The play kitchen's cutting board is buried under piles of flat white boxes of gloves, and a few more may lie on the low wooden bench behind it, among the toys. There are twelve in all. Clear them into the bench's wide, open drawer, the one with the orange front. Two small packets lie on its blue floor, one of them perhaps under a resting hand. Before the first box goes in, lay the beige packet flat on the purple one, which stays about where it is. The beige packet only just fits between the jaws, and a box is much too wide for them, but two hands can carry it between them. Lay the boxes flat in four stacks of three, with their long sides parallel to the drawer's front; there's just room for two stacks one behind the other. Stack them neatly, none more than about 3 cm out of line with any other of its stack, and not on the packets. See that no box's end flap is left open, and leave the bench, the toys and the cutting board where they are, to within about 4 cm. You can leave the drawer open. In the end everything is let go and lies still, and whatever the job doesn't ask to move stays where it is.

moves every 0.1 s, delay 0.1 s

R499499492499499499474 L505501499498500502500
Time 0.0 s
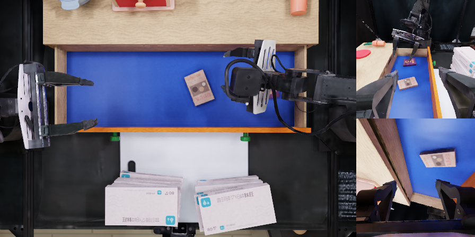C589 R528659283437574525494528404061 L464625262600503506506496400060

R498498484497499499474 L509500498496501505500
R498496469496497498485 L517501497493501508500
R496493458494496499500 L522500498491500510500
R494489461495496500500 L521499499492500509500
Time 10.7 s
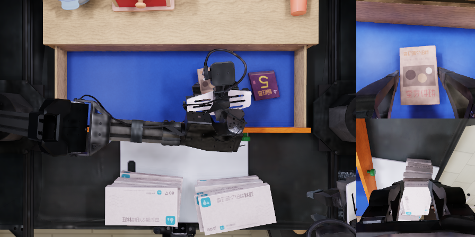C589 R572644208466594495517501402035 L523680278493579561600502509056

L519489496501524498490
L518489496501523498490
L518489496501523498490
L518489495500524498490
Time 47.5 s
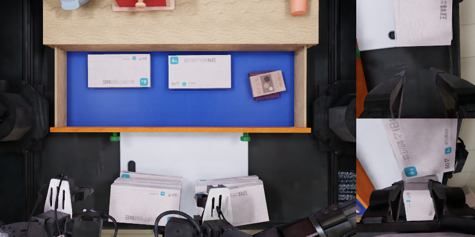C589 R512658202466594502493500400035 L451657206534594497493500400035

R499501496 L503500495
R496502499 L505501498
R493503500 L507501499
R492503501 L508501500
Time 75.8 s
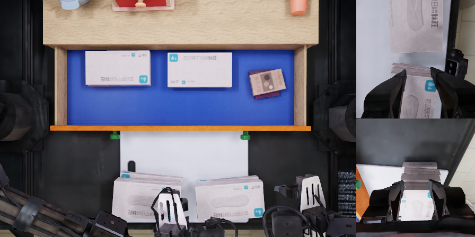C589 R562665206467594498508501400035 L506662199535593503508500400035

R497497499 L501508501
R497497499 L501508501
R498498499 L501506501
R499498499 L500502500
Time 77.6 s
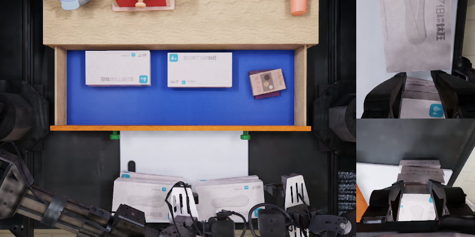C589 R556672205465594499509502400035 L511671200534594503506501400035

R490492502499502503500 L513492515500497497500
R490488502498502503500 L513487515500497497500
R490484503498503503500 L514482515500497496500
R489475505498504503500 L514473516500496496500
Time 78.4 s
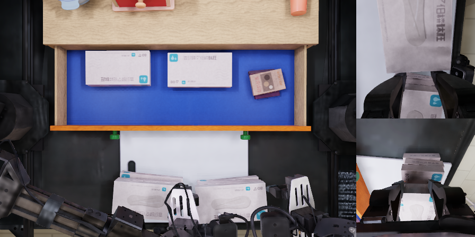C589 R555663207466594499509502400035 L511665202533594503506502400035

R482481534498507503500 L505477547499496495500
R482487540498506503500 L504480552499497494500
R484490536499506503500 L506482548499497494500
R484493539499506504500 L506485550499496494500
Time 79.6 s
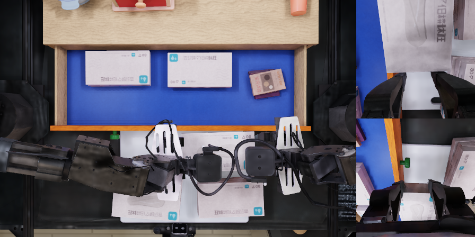C589 R546658238466594500503501400035 L502660235531595502502501400035

R481494532498505505500 L504488538498497492500
R478493533498504506500 L502490538498498492500
R479493528498504506500 L503490533499497493500
R478492531498505506500 L501491534499497494500
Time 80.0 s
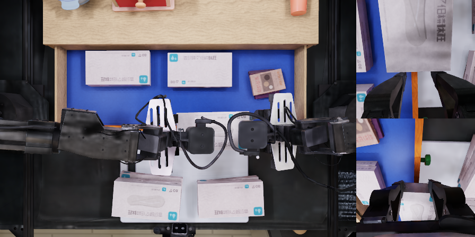C589 R544659250467594501502501400035 L499660248532595501502501400035

R476492533498504507500 L499492535498498494500
R478491527498504506500 L501492529498498494500
R478495528498504506500 L501496530499498494500
R478498527498502506500 L501500527499500494500
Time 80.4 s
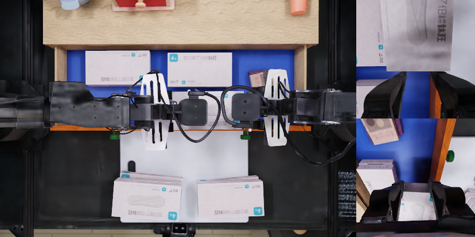C589 R541660261467594501500501400035 L496660259532595501502500400035

R479498525498502506500 L502500524499500494500
R482501519499503506500 L503503519499499495500
R484503512499502505500 L505505510499500495500
R486505508499501505500 L505506506499500495500
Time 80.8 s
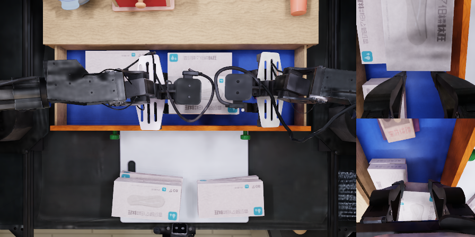C589 R539663270467594501500501400035 L494663268532595501501501400035

R488504506499501505500 L506506504499500496500
R489504505499502505500 L507505503499500496500
R491503502498502504500 L508505501499500496500
R492503501498501504500 L507505501499500496500
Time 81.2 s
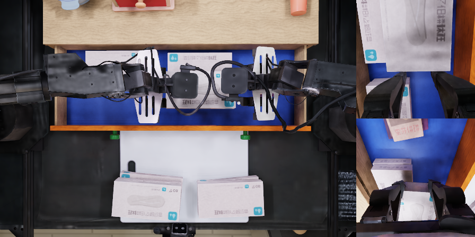C589 R537665273466594502500502400035 L492666271532595501500501400035

R492503499499501504500 L508505499499500496500
R492504497499500504500 L508506497499500496500
R493505496499500503500 L508505496499500496500
R492501496499500504500 L508503496499500496500
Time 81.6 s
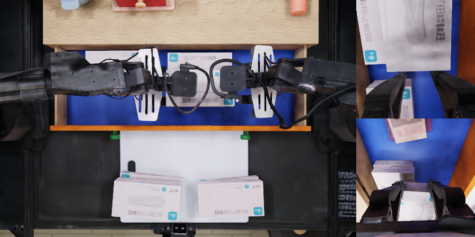C589 R537668274467594501500501400035 L492668272532595500499501400035

R493499496499501504500 L508499496499500496500
R493497496499501504500 L508499496499499496500
R493497496499501504500 L509497496499499496500
R493497496499501504500 L508498495499499496500
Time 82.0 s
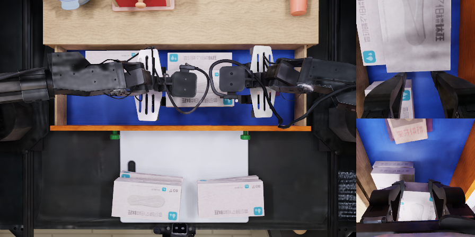C589 R537669274466594501501502400035 L492670272533595500498501400035

R493497496499501504500 L508498495499499496500
R493497496499501504500 L508498496499499497500
R493497495499501503500 L508497496499499496500
R493497495499501503500 L508497497499499496500
R493497495499501503500 L508497496499499497500
R493496495499501504500 L508497496499499496500
R493496495499501504500 L508496495499499496500
R493496495499501504500 L508497496499499496500
R491494505498503504500 L511495505499498496500
R488493515498504505500 L513493514498497495500
R490496528498504505500 L514495528498498495500
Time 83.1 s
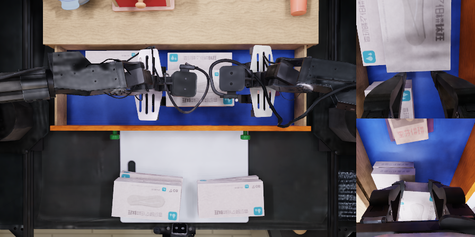C589 R537669275467594501501502400035 L492670273532595500498501400035

R490497536498503505500 L513496536499499496500
R492504527499502504500 L511503526499499496500
R494512514499501503500 L509511513499500497500
R493509503 L509510500499501497500
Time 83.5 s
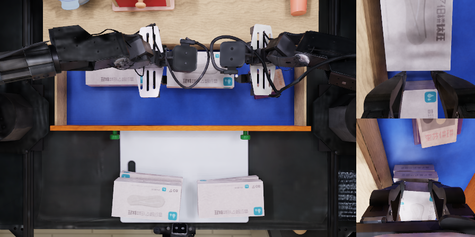C589 R537672286466594501499501400035 L493672285532595500499500400035

R493505498499500503500 L509505496500501496500
R500505496499501501500 L502505498499499498500
R507507498499502499500 L496507500499498500500
R512504497 L491503500
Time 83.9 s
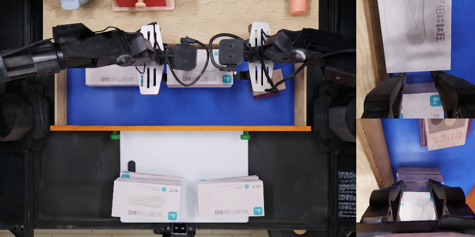C589 R537674288466594501500501400035 L493674286533595500498500400035

R517500496 L487499499
R510484497500498501500 L490485498500500500500
R502470497501496502500 L495473496500501499500
R494472484501497502500 L491476483500502500500
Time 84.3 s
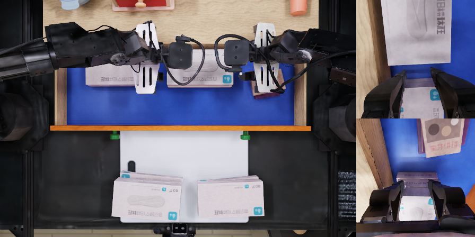C589 R541673287468595501501501400035 L490672287533594500498501400035

R489478472 L486483471
R487484464 L483491463
R486487460500500502500 L480497459
R486491459500502502500 L479500459
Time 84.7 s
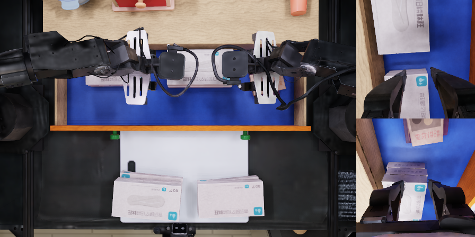C589 R538667280468595501502502400035 L486665279534594501497502400035

R486492457 L479501458499501501500
R489493468500500502500 L484503470
R489493469500501502500 L484503469
R488494466499503502500 L481503467
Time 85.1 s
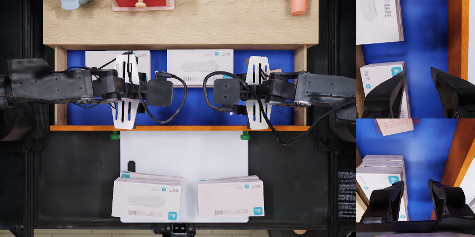C589 R534666267467595502500502400035 L481664268534594500496501400035

R486495457499502501500 L479502459
R490498467 L484503469
R491499468 L483505470
R490498465499501501500 L480505468500501501500
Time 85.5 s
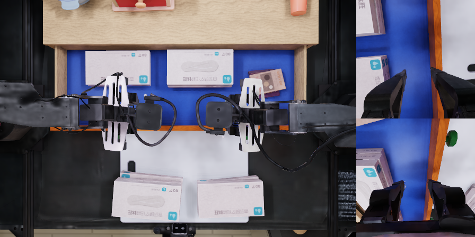C589 R530664257467594503497502400035 L477662257535594500496501400035

R488498458 L477505461
R491498466500500501500 L483506469500503502500
R491498467 L482507470500502502500
R490498465 L480507469
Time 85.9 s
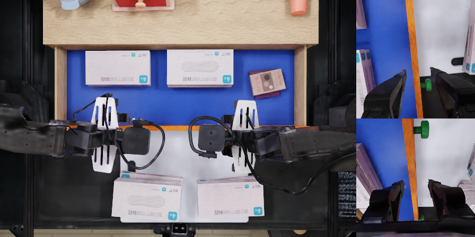C589 R527664246466594503495501400035 L472662246535593499495501400035

R488498457499500500500 L477506461500502502500
R492498467 L481506471500503502500
R491497467 L481507473500502503500
R490497464500501501500 L479507470
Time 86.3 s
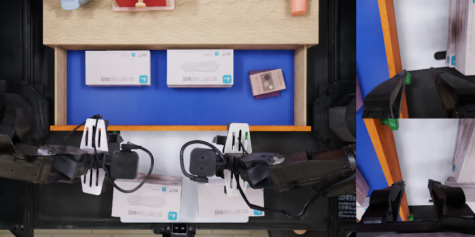C589 R523664234467594503495502400035 L467662235536593498493500400035

R489497457 L476507463501502503500
R493497465 L480507472501503502500
R492496467499500501500 L481507474
R490496464 L480507472
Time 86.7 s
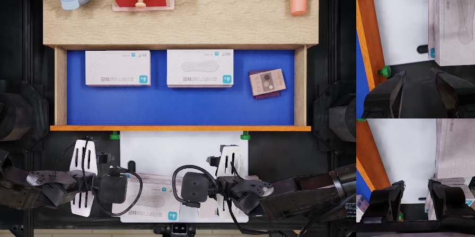C589 R519664222466594504493502400035 L461661224535593497493500400035

R489496459499501501500 L477507466502502502500
R493496466 L481507473502502502500
R494496470 L486506477502502502500
R494496473499501501500 L489505480
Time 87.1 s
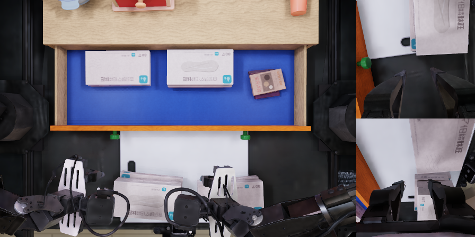C589 R515664211466594505492502400035 L455662214535594497492500400035

R494495474 L489504479
R496495477 L489504481
R498496481 L492504485
R499495485 L494503489
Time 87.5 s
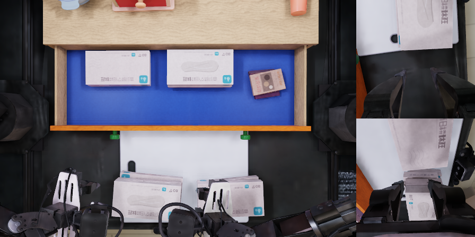C589 R513664204467594505491502400035 L452662208535594497491500400035

R497496489 L499505494
R496497493 L503506497
R494497495 L505507498
R493497497 L507507498
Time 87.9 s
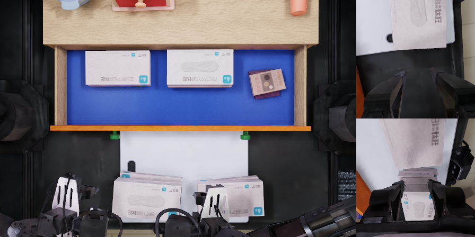C589 R511665202467594505491502400035 L452662206534594497491500400035

R493498499 L508507499
R496497499 L505506500
R497495499 L502505500
R498494499 L500504500
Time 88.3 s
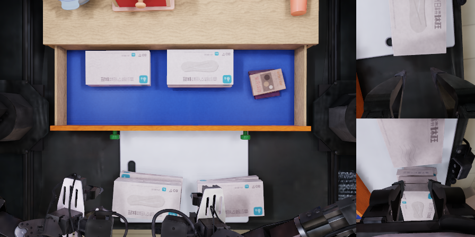C589 R510666201467594505491502400035 L454663205535594497491500400035

R499495499 L500505501
R500494499 L500504501
R500494499 L500504501
R500495499 L499503500
R500495499 L499503500
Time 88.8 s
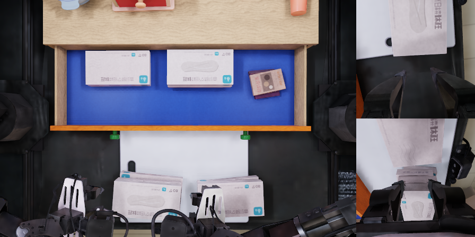C589 R509666201467594505491502400035 L455664205534594498491501400035

R499495499
R500496500
R500496500
R499495499
R500497500
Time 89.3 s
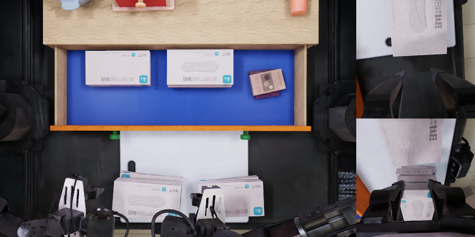C589 R509665201466594504491501400035 L455664205534594498491501400035

hold
hold
hold
hold
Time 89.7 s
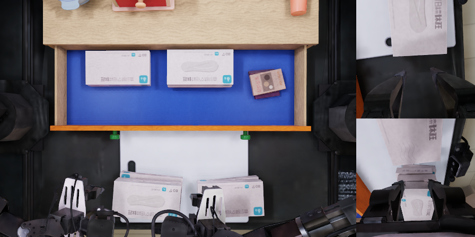C589 R509665201466594504491501400035 L455664205534594498491501400035

hold
R495507500 L500510501
R489514500 L501519501501500501500
R488520499 L502522501
R490526501501499498500 L503521501
R493522501 L506512500500498500500
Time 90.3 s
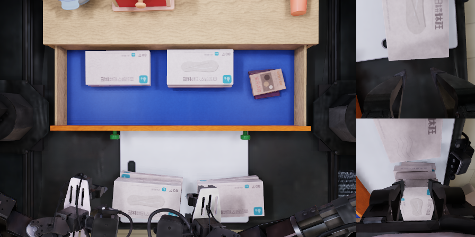C589 R506666201465593503491500400035 L455669204534594498490501401035

R494516501 L509504498
R491512505502500500500 L513500500499498498500
R487511509 L517498501499498497500
R487509511502501500500 L515496502499498497500
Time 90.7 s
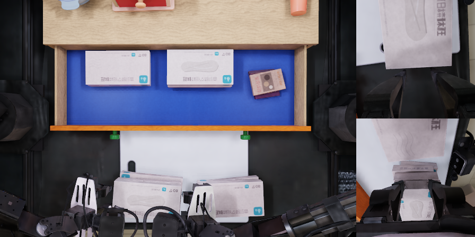C589 R504669201464593503492500400035 L458672204534594499491502400035

R488507512502502501500 L513494502499499497500
R489504512 L512492503499498497500
R489502512 L512489504499498497500
R489497511 L511485504499498497500
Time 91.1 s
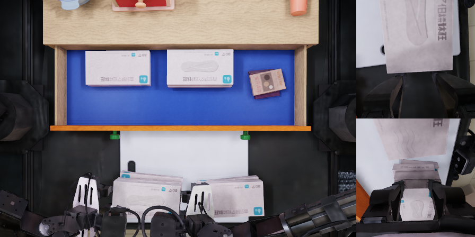C589 R503669202464593504492501400035 L459672204534594499491502400035

R489491511500502502500 L512481504498497497500
R488485514500503502500 L512474507497497496500
R488479518500504502500 L512468510497496496500
R486478531500504502500 L508470522498496496500
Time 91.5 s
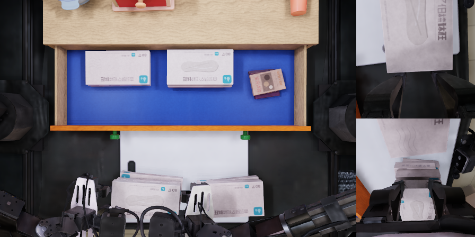C589 R503668202465594504491501400035 L458670204534594499492502400035

R486480543500503502500 L504476534499495497500
R486485543500503502500 L503482535499496498500
R484488547499503503500 L502487540499495498500
R483490550499502503500 L501489544499495497500
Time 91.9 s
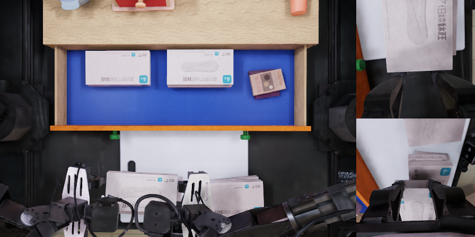C589 R502662209466594504492501400035 L457663211534594499493501400035

R484492546499502503500 L502490539499495497500
R484493546500502504500 L502492540500495497500
R483493548500502504500 L501491542499496497500
R484492544500502504500 L502492538499496497500
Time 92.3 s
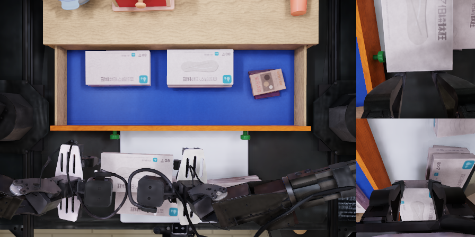C589 R499660223466594503493501400035 L454661225534594499495501400035

R484493545499502504500 L501493539499495497500
R484494546499501504500 L500494540499495497500
R485495541499502504500 L502494536499495496500
R483495541499501504500 L501495537499495496500
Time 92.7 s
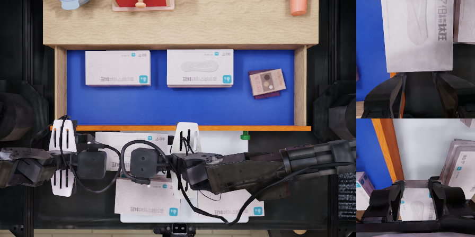C589 R496659236466594503494501400035 L451660237533594499498500400035

R480494541499500505500 L500495538498496496500
R480493535499501505500 L501495533498496497500
R481495535499501505500 L500496533498495497500
R481497536499499504500 L499496536498496497500
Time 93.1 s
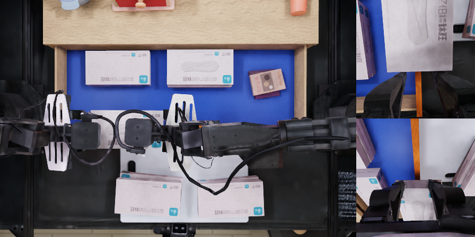C589 R494658249465594503495501400035 L449659249533594499500499400035

R482499531499500503500 L500496531498496496500
R482503532499500503500 L500499532498496496500
R482506530499498502500 L501501531499498496500
R483507525 L503501529499497496500
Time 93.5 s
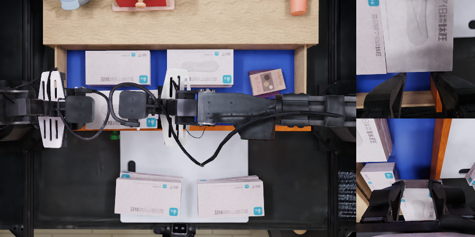C589 R491657262464593502496501400035 L446660260533594499501499400035

R485511521499499502500 L504505523499498497500
R486513513 L505507516499500497500
R486514509499498503500 L505509513499500497500
R486512506500498503500 L505508510499500497500
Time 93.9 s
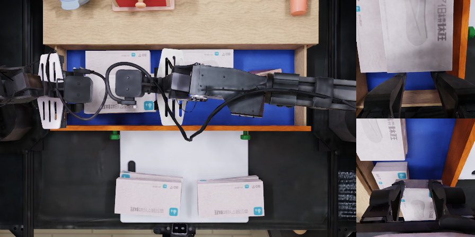C589 R489660271465593502498501400035 L444663269533594500501499400035

R487510504500499503500 L506506508499499497500
R490510501 L507504503499500497500
R492510498499499502500 L507504501499500497500
R493511495 L508502499499500497500
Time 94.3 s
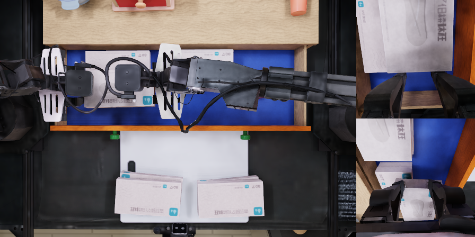C589 R488662274464593502500502400035 L443666272533595500500500400035

R495514495499499500500 L508502498499500497500
R496516495 L508502498499501497500
R496514495 L508501498499501496500
R496512495 L509499498499500496500
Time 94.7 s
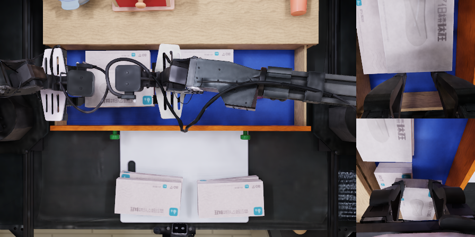C589 R488663274464593502500502400035 L443667272532595500499500400035

R495510495 L508498497499500497500
R496510495 L508497497499499497500
R495510495 L508497497499499497500
R496510495 L508497497499500497500
R496510495 L508497497499500497500
R496510495 L508497497499500497500
R496510495 L508497497499499497500
R496510495 L508497497499500497500
R496509495 L508497497499500497500
R496509495 L508497497499500497500
R496509495 L508497497499500497500
R496509495 L508497497499500497500
R496510495 L508497497499500497500
R492508502 L506498503498497497500
R488507508498501501500 L504498510497495497500
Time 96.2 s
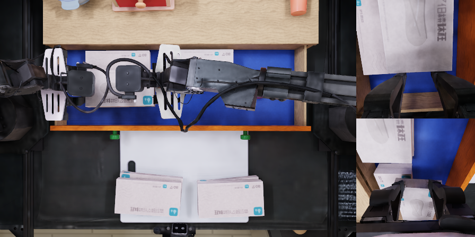C589 R488664274464593502500502400035 L443668272533595500499500400035

R485507519 L502497521497496497500
R482507525498502502500 L501496530497497496500
R481512525 L500503530498499496500
R482517523499500502500 L500510526499500497500
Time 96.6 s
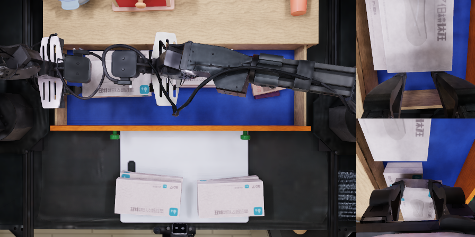C589 R485666282464593502499501400035 L441669280532595498500498400035

R488521511 L503513515500501497500
R493525501499499501500 L506513505499501497500
R494520495 L507509499499500497500
R495517493 L508506497499500497500
